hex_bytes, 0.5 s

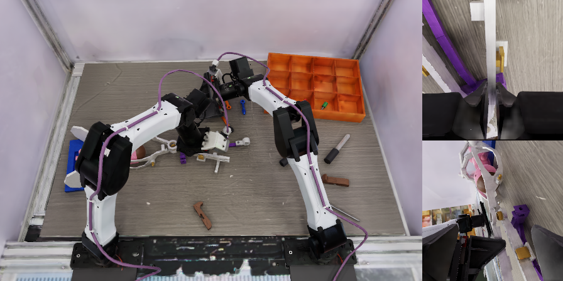R -59 870 611, -95 28 -12, 26 95 14, 88. L -79 906 467, 27 96 -8, -21 -2 -98, 8. Camera 962, -1 87 49, 100 2 0

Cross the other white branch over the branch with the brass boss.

80080080080080080000E7EA80583B800800800FFF
